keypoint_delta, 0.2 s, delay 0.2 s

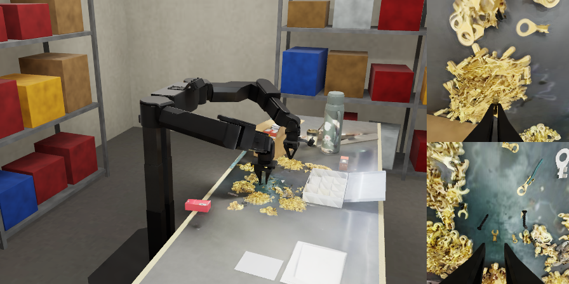R 215 761 1594, 1 100 1, 94 -1 -34, 23. L 373 745 1835, -1 100 0, -38 0 -93, 4. Base. Camera 792, 0 34 94, 100 0 0

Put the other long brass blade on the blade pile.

R497508502496500503505500501 L501507502503500505499500497 B500500500
